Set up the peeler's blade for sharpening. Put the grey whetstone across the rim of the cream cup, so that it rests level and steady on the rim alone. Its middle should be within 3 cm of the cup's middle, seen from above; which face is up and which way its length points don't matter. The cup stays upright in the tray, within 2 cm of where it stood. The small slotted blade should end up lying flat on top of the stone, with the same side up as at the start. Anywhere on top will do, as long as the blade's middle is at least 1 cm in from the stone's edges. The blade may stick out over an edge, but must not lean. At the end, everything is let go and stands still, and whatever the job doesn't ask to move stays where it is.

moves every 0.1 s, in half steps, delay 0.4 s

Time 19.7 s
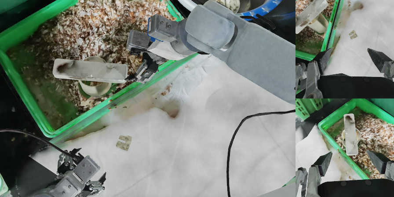C573 R491748347441581505511501599081e609679292 L468763290527581552569522431084e428676166

R556462481 L515528519490534512500
R554462480 L517526520490534512495
R554462480 L515526519490534514500
R533480487 L517526520490534514495
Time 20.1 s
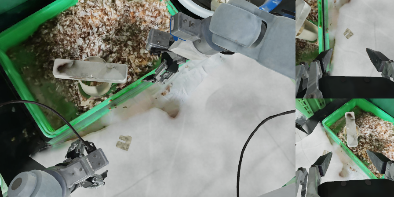C573 R503739343442581506511501599081e625666294 L471769293530588537544522413078e421679183

R510496495 L517526520490534512500e513520575
R500504494e505480512 L517528520490534514495e518518574
R502506494e506474514 L517530520490534514500
R506506502 L517530522490534512495
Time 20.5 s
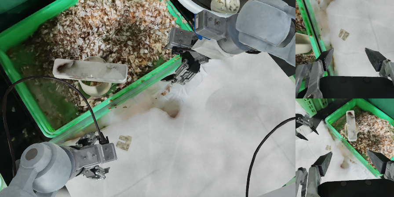C573 R512732341442581506511500599081e633659292 L475774296529593524521518404073e420681197

R504502501 L513532520490534514500
R502504499 L511530518490534514495
R502504499e504476514 L514528517490534514500
Re504472516 L513534519492526512500
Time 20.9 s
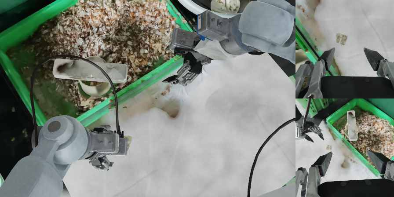C573 R513732340442581506510500599081e635655293 L479780300524597508491511401067e424685214

R505500504 L515536519495518509500
L507528511496510505500e514494544
L506522508e507492531
Re502474515 L503520511
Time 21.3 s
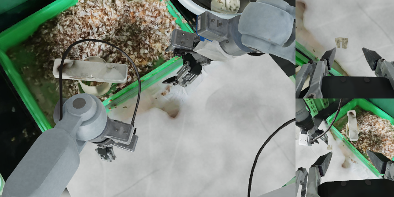C573 R513732339442581505510501599081e635654294 L482785303517599498470503405063e429686227

Re501472517 L508520509
L507516506
L505512506
L506512508
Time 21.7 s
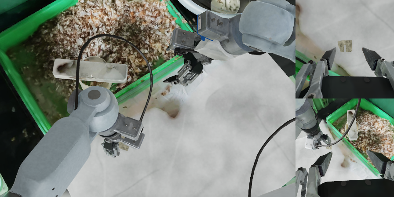C573 R513732339442581505511501599081e635652295 L485791306514599495464500407063e433686235

Re500476515 L506512508
Re500472515 L505512506e505494518
L501508502e500494515
L497502503
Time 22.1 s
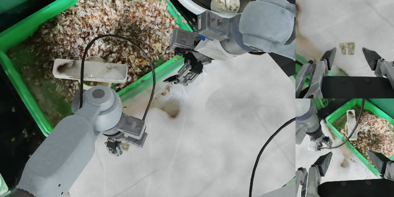C573 R513732340442582506510500599081e635650296 L486794306514599495464500407063e435686237

L499500502
hold
hold
hold
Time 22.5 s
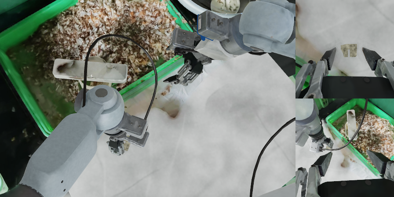C573 R513732340442582506510500599081e635647298 L487796307514599495464500407063e435686239

hold
hold
hold
L497504503
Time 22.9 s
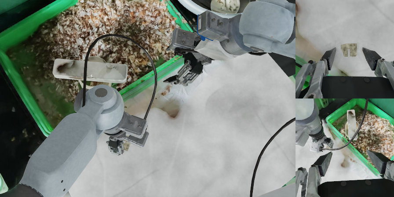C573 R513732340442581506510500599081e635647298 L487796307514599495464500407063e435686239

L493510502
L491510502
L492510500
L491510502
L492508500
